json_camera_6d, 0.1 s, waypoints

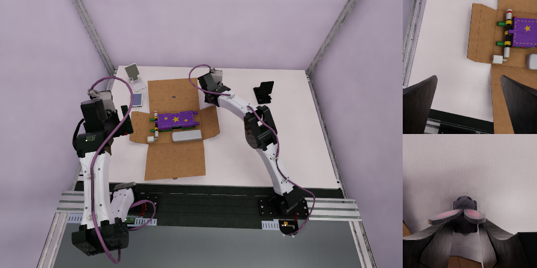R 64 -189 1136, 11 -32 94, 99 12 -8, 30. L -320 -29 820, -15 -35 93, 98 -17 10, 86. Camera 930, 0 -49 -87
{"right": {"position": [0.064, -0.189, 1.136], "rotation": [0.083, -0.941, -0.327, 0.990, 0.115, -0.081], "gripper": 0.030}, "left": {"position": [-0.320, -0.029, 0.820], "rotation": [-0.124, -0.922, -0.367, 0.981, -0.170, 0.096], "gripper": 0.086}}

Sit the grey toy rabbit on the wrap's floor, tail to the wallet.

{"right": {"position": [0.062, -0.193, 1.093], "rotation": [-0.025, -0.959, -0.281, 0.998, -0.009, -0.057], "gripper": 0.000}, "left": {"position": [-0.320, -0.029, 0.820], "rotation": [-0.125, -0.921, -0.369, 0.980, -0.173, 0.098], "gripper": 0.087}}
